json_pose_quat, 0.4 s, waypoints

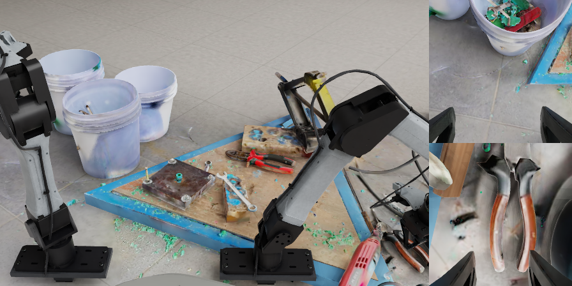R 59 -577 23, 17 9 -98, 43 -90 -1, 45. L 261 359 292, 50 -24 -83, -42 -91 1, 73. Camera -747 -125 835, 83 1 -56, 2 -100 0
{"right": {"position": [0.059, -0.577, 0.023], "rotation": [0.027, -0.971, -0.220, -0.095], "gripper": 0.045}, "left": {"position": [0.261, 0.359, 0.292], "rotation": [0.069, 0.935, -0.206, 0.280], "gripper": 0.073}}

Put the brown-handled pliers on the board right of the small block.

{"right": {"position": [0.057, -0.570, -0.028], "rotation": [0.028, -0.973, -0.208, -0.092], "gripper": 0.030}, "left": {"rotation": [0.069, 0.935, -0.206, 0.281], "gripper": 0.074}}
